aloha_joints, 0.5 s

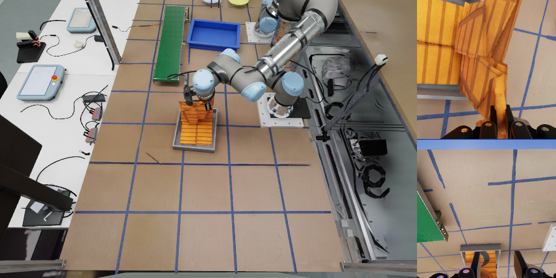R joints 81 -107 112 -90 -53 85, 394 -132 330, 0 62 -79, -100 6 5, 40. L joints -50 -93 -106 -90 73 33, 442 473 205, -4 -45 -89, 19 -88 44, 12. Camera 469 1155 1027, -4 -49 -87, -100 1 4
[-0.869, -1.630, -1.855, -1.572, 1.274, 0.582, 0.13, 1.409, -1.864, 1.948, -1.567, -0.917, 1.480, 0.45]

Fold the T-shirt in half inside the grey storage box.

[-0.782, -1.730, -1.786, -1.642, 1.245, 0.696, 0.00, 1.409, -1.864, 1.948, -1.567, -0.917, 1.480, 0.45]
